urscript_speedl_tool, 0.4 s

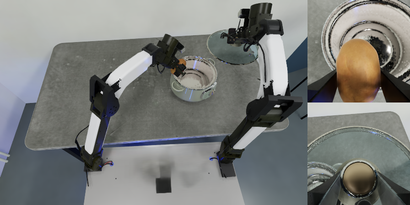R 362 516 638, 5 71 70, 100 -1 -6, 45. L 117 642 588, 50 77 39, 59 3 -81, 51. Camera 845, 0 86 52, 100 0 0

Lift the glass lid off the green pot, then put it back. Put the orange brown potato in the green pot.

speedl(in_tool([0.000, 0.000, 0.000, 0.00, 0.00, 0.00]), a=5) # right
rq_move(255) # right
speedl(in_tool([0.073, 0.041, 0.079, 0.09, 0.18, -0.15]), a=5) # left
rq_move(225) # left
